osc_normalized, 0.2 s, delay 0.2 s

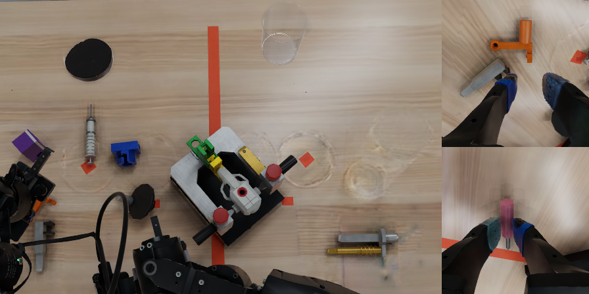R 174 65 22, 0 2 -100, 97 25 0, 11. L 292 268 65, 20 2 -98, 81 -57 15, 24. Camera 129 -4 816, 30 -1 -95, -4 -100 0

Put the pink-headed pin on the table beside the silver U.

[-0.003, -0.009, -0.038, -0.005, 0.001, -0.001, 1.00, 0.000, 0.000, 0.000, 0.000, 0.000, 0.000, 0.50]
